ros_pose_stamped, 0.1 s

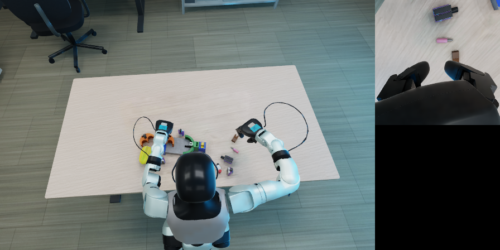R 301 -248 175, 0 0 -100, 70 72 0, 23, tips -11 67 126, -10 97 123, -47 42 56. L 382 129 85, 1 -1 -100, 91 -43 1, 27, tips 11 62 126, 11 97 130, 46 40 54. Camera -112 27 1105, 47 -1 -88, -5 -100 -2
right_pose: {position: {x: 0.3005, y: -0.2480, z: 0.1752}, orientation: {x: -0.376, y: -0.927, z: 0.001, w: 0.002}}
right_gripper: {position: 0.0226}
right_thumb: {thumb_x: -0.0108, thumb_y: 0.0667, thumb_z: 0.1256}
right_index: {index_x: -0.0100, index_y: 0.0966, index_z: 0.1235}
right_middle: {middle_x: -0.0469, middle_y: 0.0424, middle_z: 0.0556}
left_pose: {position: {x: 0.3818, y: 0.1294, z: 0.0852}, orientation: {x: 0.844, y: 0.536, z: 0.001, w: 0.005}}
left_gripper: {position: 0.0266}
left_thumb: {thumb_x: 0.0110, thumb_y: 0.0625, thumb_z: 0.1262}
left_index: {index_x: 0.0114, index_y: 0.0970, index_z: 0.1295}
left_middle: {middle_x: 0.0458, middle_y: 0.0396, middle_z: 0.0542}

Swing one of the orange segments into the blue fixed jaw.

right_pose: {position: {x: 0.3005, y: -0.2479, z: 0.1752}, orientation: {x: -0.375, y: -0.927, z: 0.000, w: 0.002}}
right_gripper: {position: 0.0265}
right_thumb: {thumb_x: -0.0108, thumb_y: 0.0668, thumb_z: 0.1256}
right_index: {index_x: -0.0098, index_y: 0.0959, index_z: 0.1233}
right_middle: {middle_x: -0.0469, middle_y: 0.0424, middle_z: 0.0555}
left_pose: {position: {x: 0.3814, y: 0.1305, z: 0.0829}, orientation: {x: 0.844, y: 0.536, z: 0.003, w: -0.001}}
left_gripper: {position: 0.0000}
left_thumb: {thumb_x: 0.0095, thumb_y: 0.0697, thumb_z: 0.1246}
left_index: {index_x: 0.0096, index_y: 0.0909, index_z: 0.1276}
